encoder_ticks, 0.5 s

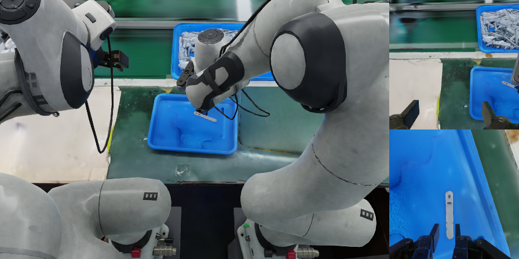R joints -14 13 34 -144 -18 153 -30, 423 -14 63, 0 0 -100, 91 -41 0, 26. L joints 5 -64 6 -163 3 125 8, 344 258 385, 46 1 -89, 0 -100 -1, 88. Camera -119 16 923, 47 1 -88, 1 -100 -1
1894,2196,2438,411,1847,3792,1708,26,2102,1319,2115,194,2078,3474,2135,88

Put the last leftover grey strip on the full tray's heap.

1895,2204,2436,415,1845,3792,1709,26,2102,1319,2115,194,2078,3474,2135,88
